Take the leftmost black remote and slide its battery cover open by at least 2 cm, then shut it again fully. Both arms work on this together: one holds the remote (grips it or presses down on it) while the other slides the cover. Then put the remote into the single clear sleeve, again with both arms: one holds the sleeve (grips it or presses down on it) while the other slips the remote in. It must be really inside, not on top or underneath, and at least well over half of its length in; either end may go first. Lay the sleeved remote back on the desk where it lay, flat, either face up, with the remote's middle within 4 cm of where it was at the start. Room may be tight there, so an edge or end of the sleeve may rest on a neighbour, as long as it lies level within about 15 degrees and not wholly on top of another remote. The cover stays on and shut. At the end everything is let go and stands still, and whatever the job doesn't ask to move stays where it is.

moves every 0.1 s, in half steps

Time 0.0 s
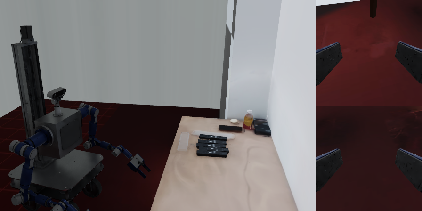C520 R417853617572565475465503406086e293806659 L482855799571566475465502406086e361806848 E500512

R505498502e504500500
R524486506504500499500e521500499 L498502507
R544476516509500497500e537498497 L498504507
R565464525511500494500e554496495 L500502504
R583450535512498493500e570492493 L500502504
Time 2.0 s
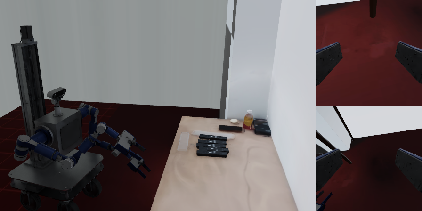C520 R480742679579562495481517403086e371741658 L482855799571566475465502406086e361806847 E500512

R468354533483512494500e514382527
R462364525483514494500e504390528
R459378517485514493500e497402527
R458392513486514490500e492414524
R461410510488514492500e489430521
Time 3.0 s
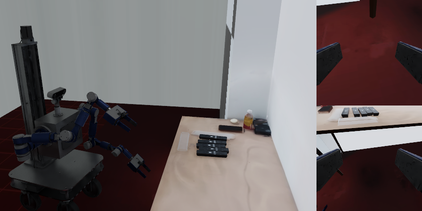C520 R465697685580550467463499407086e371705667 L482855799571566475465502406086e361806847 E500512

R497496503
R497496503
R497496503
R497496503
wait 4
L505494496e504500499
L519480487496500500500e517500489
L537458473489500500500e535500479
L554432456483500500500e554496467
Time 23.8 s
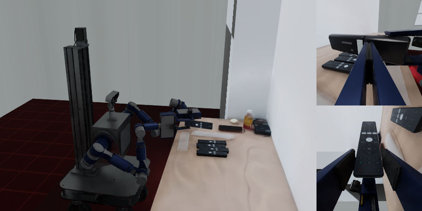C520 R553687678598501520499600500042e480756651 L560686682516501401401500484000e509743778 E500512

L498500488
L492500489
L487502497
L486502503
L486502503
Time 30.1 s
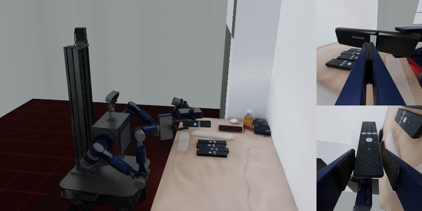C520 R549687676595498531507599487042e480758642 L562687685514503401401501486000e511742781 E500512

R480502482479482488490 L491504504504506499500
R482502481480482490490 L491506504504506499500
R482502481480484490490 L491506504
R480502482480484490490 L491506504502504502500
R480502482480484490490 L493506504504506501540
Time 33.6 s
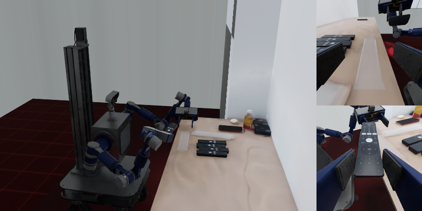C520 R516689647534540585590513459041e470725594 L548696691488522403401500513078e517733789 E500512

R495500495493494497490 L498502500
R494500493493496497490 L498502500500502500500
R492502493493496497490 L496502501
R493502495495496497490 L496502501502502500500
R495500495495494497490
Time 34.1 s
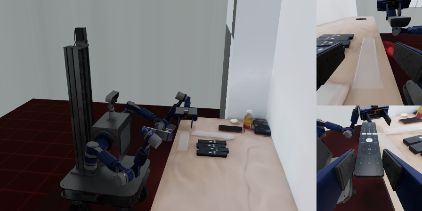C520 R514690645530544584593507463041e470721593 L547697692486523404401500514078e517733789 E500512

R495500495493494497490 L498502502
R495500495493496497490 L498502502500502500500
R495500495493496497490 L498502500
R497500496
R495500497498498498490 L498502500502500502500
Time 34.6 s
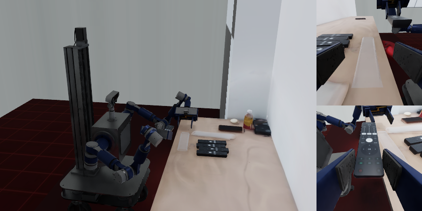C520 R513690644528548583594503466041e469718593 L546697692485523404401500515078e517733789 E500512

R495502495495496497490 L496502501
R494502493493494497490 L496500501502502500500
R495500495496496499490
hold
hold
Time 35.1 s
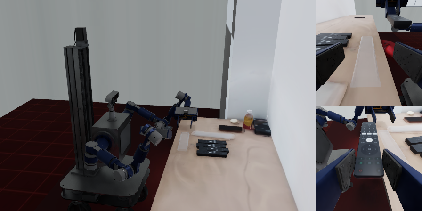C520 R512690643527550582595500469041e469716593 L546697692484525404401499516078e517732789 E500512

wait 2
L502512500
L504520497
L505522495
L505520497
L504516497
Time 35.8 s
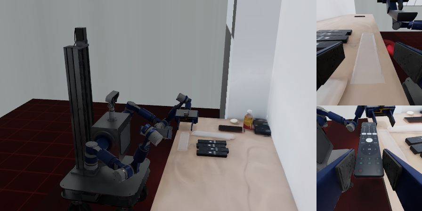C520 R512690643526550582595500469041e469716593 L547702692484525404401499516078e517735789 E500512

L504516497
L502512498
L502510498
L500510498
L500512498
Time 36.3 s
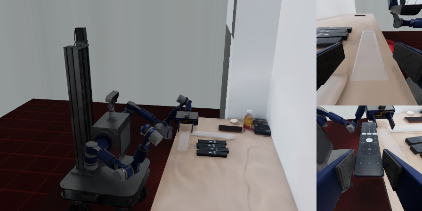C520 R512690643526550582595500469041e469716593 L548705691484525404401499516078e516737789 E500512

L500510498
L500508498
L500508498
L502508498
L502508500
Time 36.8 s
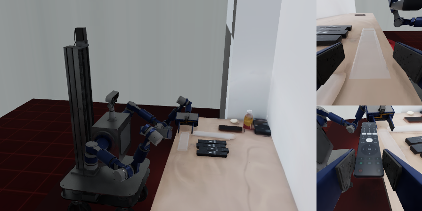C520 R512690643526550582595500469041e469716593 L548707691484525404401499516078e516739789 E500512

L500508500
L500510498
L500508498
L500508498
L500508498
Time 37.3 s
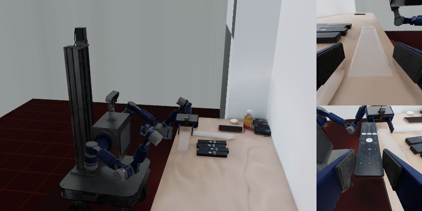C520 R512690643526550582595500469041e469716593 L548709691484525404401499516078e516741789 E500512

L500508498498500500500
L500508500
L500506500
hold
hold
hold
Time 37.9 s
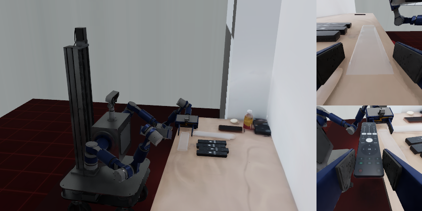C520 R512690643526550582595500469041e469716593 L548711690484524404401499516078e515742789 E500512

L500500500500500500460
L500500500500500500460
L500500500500500500460
L500500500500500500460
L500500500500500500460
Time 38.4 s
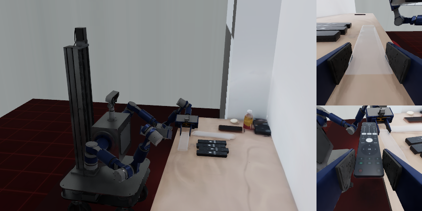C520 R512690643526550582595500469041e469716593 L548710690484524404401499516052e515742789 E500512

L500500500500500500460
L499490506
L497480513
L497478517
L499480516
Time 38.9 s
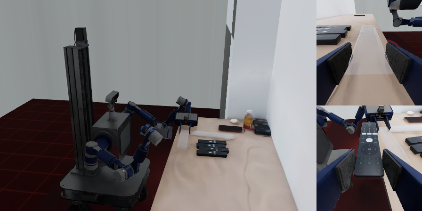C520 R512690643526550582595500469041e469716593 L547707692484524404401500516052e516741789 E500512

L497484517
L496486519
L497492523500502500490
L496496527500504500490
L496498527
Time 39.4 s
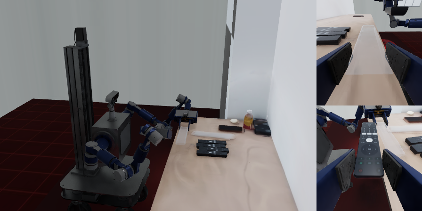C520 R512690643526550582595500469041e469716593 L546704699483524404402500518052e517740792 E500512

L496498527500504500490
L496498527
L496498527500504500490
L494498528
L496498521
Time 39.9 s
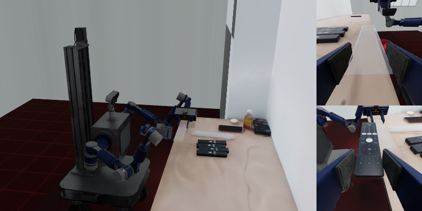C520 R512690643526550582595500469041e469716593 L544704705480524405402500521052e518740796 E500512

L496498521500502500490
L495498526500504500490
L496498527
L496500527500504500490
L496500527
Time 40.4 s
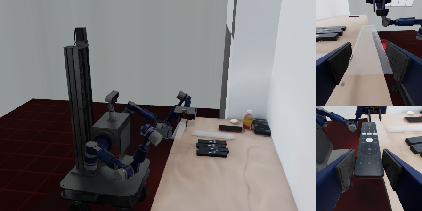C520 R512690643526550582595500469041e469716593 L543703712477524406403500524052e519741799 E500512

L496498527500504500490
L495498526
L496498521
L496500521500502500490
L497498523500504500490e507496523
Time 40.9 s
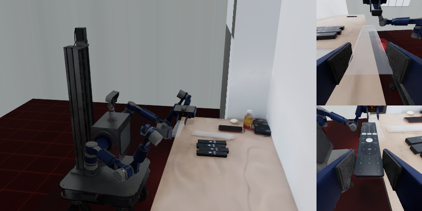C520 R512690643526550582595500469041e469716593 L542703719475524406403500526052e520741802 E500512

L497498523e507496523
L496498521500502500490
L496500519
L497500517500502500490
L499500513
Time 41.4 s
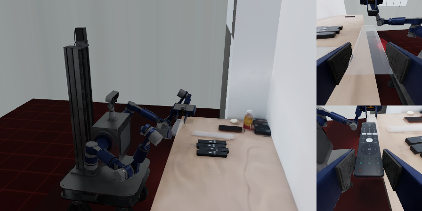C520 R512690643526550582595500469041e469715593 L541702724472524407404500528052e521741806 E500512

R501502506492500502490 L498500511500502500490
R502504510486500503490 L498500511
R502504510487500505490 L498498511
R504504507489500504490 L498498511502502500490
R502504508490500502490 L498500509e503496516
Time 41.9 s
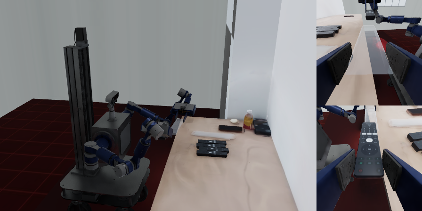C520 R512691645525559576595500469041e469710595 L540702727471525408405500530052e522740808 E500512

R502502508490500502490 L498500509e503500516
R502502508491500504490 L500500508
R502504508493500504490 L500500508
R501504506492500502490 L500500508500502502490
R501502506490500502490 L497500507
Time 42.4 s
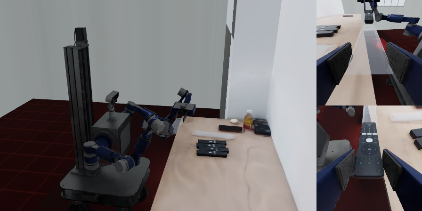C520 R513692647523566571595500469041e469705597 L540702729470525408405500531052e522740810 E500512

R502502508490500502490 L497500507
R501504506493500504490 L500500508
R503504505493500504490 L500500508
R502502508490500502490 L497500507500502500490
R502502508490500502490e492480502 L497500507
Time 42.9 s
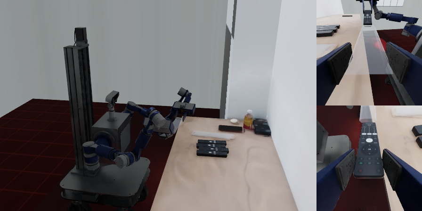C520 R513692649522573565595500469041e469701600 L540702731469525408405499532052e522740811 E500512

R501502506494500501490e491484498 L499500506e503500516
Le503500514
hold
hold
hold
R500496510
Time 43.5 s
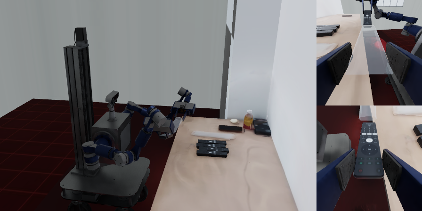C520 R513693649521574564595500469041e469699600 L540702732469525408405499532052e522739813 E500512

R500492520502500498490
R499492525
R503496522
R504498520
R502500510
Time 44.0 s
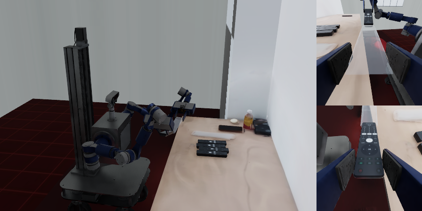C520 R514691654522573565595499469041e470699602 L540702732469525408405499532052e523739813 E500512

R502498508
R504496509
R503500505506502499490
R500504502509500496490
R500510500509500496490
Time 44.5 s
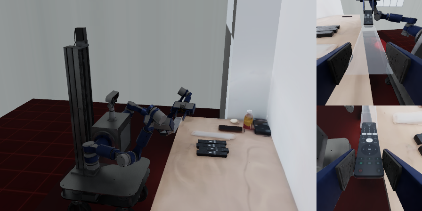C520 R514691656523571567595499468041e471701602 L540701732469524408405500532052e523739813 E500512

R502512498510500498490
R500512498509500496490
R500512500509500496490
R502506500506500499490
R502506500504500499490
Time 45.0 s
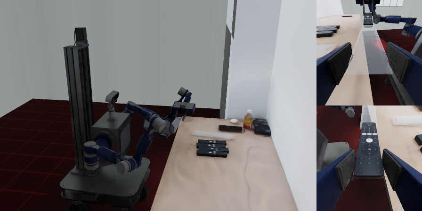C520 R514694656525565572595499468041e471710598 L540701732469524408405500532052e523739813 E500512

R500508502506500499490
R500508502506500499490
R500508502505500497490
R500508500505500497490
R502508500506500499490
